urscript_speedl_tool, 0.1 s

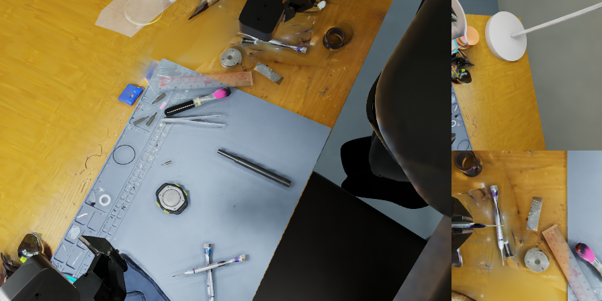R 88 913 512, 0 100 1, -91 0 42, 6. L -198 735 87, -60 60 53, 67 2 74, 107. Camera 962, 0 95 30, 100 0 0

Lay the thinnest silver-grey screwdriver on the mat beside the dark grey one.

speedl(in_tool([0.100, -0.032, 0.000, -0.03, 0.03, 0.63]), a=5) # right
rq_move(255) # right
speedl(in_tool([0.000, 0.000, 0.000, 0.00, 0.00, 0.00]), a=5) # left
rq_move(0) # left
